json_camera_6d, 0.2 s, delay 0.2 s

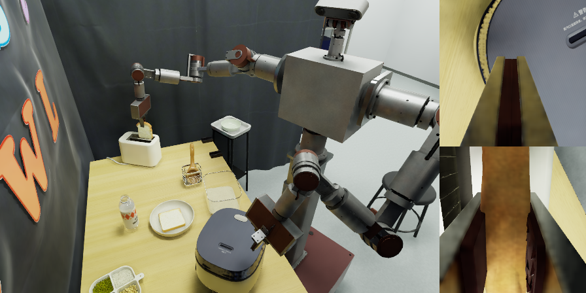R -447 -130 1544, -8 81 58, 21 -55 81, 13. L 110 307 816, -35 76 55, -60 -63 49, 0. Base. Camera 1010, 0 -83 -56
{"right": {"position": [-0.447, -0.130, 1.544], "rotation": [-0.975, -0.182, 0.125, 0.207, -0.554, 0.806], "gripper": 0.013}, "left": {"position": [0.110, 0.307, 0.816], "rotation": [-0.720, 0.161, -0.675, -0.601, -0.630, 0.491], "gripper": 0.000}, "base": [0.000, 0.000, 0.000]}

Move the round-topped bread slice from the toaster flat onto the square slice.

{"right": {"position": [-0.446, -0.148, 1.530], "rotation": [-0.975, -0.182, 0.127, 0.208, -0.553, 0.807], "gripper": 0.011}, "left": {"position": [0.110, 0.307, 0.816], "rotation": [-0.720, 0.161, -0.675, -0.601, -0.630, 0.492], "gripper": 0.000}, "base": [0.000, 0.000, 0.000]}
